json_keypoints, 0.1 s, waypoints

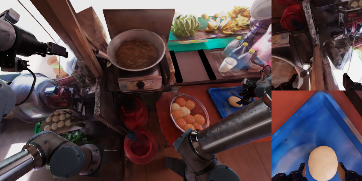R 458 -631 81, 0 1 -100, 89 -45 -1, 66. L 374 371 513, 49 1 -87, -1 100 1, 87. Camera 73 2 843, 45 9 -89, 11 -99 -5
{"right": {"points": [458.2, -632.0, 200.7, 419.1, -611.9, 80.9, 496.3, -650.8, 80.4]}, "left": {"points": [314.9, 369.9, 617.6, 373.8, 424.9, 513.8, 374.6, 317.5, 512.9]}}

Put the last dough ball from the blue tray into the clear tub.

{"right": {"points": [461.1, -642.4, 193.8, 423.4, -620.6, 73.9, 498.9, -663.1, 73.7]}, "left": {"points": [314.9, 369.9, 617.6, 373.8, 425.0, 513.8, 374.6, 317.4, 512.9]}}
